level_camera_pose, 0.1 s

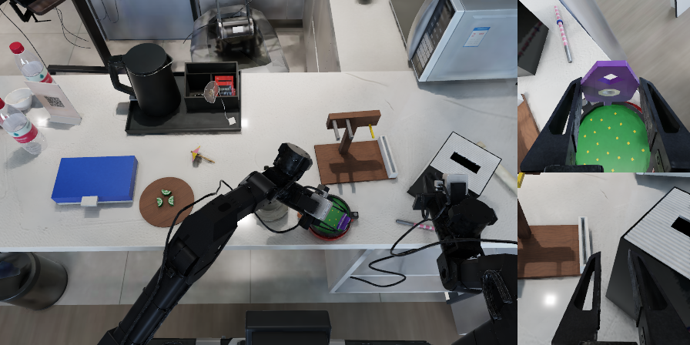R 397 746 392, 5 26 96, 100 -9 -3, 21. L 182 792 310, 86 40 -32, -48 41 -78, 42. Camera 918, 0 88 48, 100 0 0
R599687348505526596600491497021 L546698328586540468452541422042

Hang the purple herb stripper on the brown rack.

R592689346494530595598485511022 L545699327586540468452541422000
